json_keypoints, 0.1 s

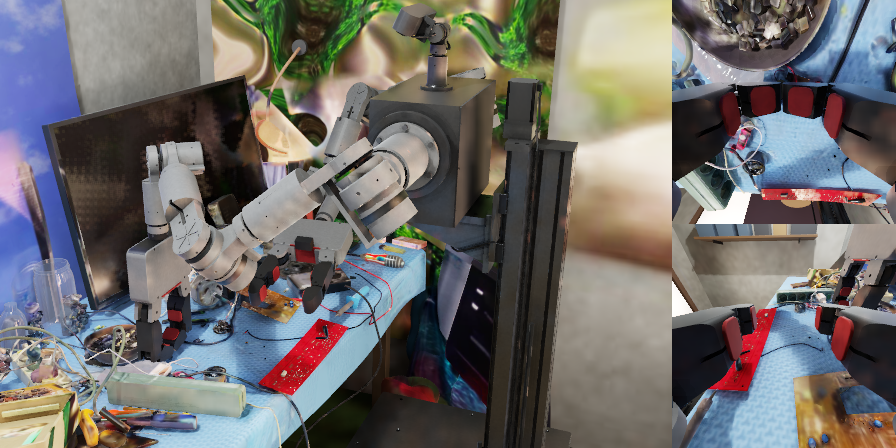R 298 135 94, -7 96 -27, 100 7 0, 106. L 492 311 -7, 0 0 -100, 0 -100 0, 0. Camera -420 1593 866, 35 -87 -34, -93 -37 0
{"right": {"points": [306.6, 19.7, 126.2, 235.1, 130.3, 94.4, 360.8, 139.6, 93.8]}, "left": {"points": [491.0, 311.7, 113.0, 491.6, 301.3, -6.9, 491.5, 321.3, -7.0]}}

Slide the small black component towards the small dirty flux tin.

{"right": {"points": [306.7, 19.7, 126.2, 235.1, 130.3, 94.3, 360.7, 139.7, 93.8]}, "left": {"points": [491.3, 311.6, 110.4, 491.9, 301.7, -9.6, 491.7, 321.7, -9.6]}}
